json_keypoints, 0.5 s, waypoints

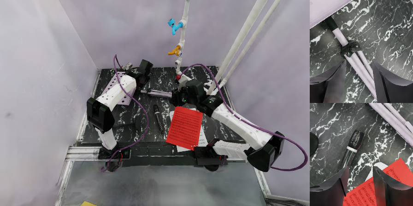R 269 -68 231, 60 59 -55, 60 -78 -18, 36. L 433 123 205, 68 23 -69, 64 -65 41, 37. Camera -121 27 853, 51 2 -86, 0 -100 -2
{"right": {"points": [197.7, -138.7, 296.5, 252.5, -46.4, 235.8, 286.4, -90.5, 225.8]}, "left": {"points": [351.2, 95.6, 288.8, 451.3, 104.4, 217.2, 414.8, 141.5, 193.6]}}

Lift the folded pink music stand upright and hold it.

{"right": {"points": [224.0, -190.1, 321.2, 269.3, -76.1, 308.2, 315.3, -108.9, 304.6]}, "left": {"points": [418.6, 75.1, 209.5, 481.1, 114.5, 110.7, 428.6, 132.9, 101.0]}}
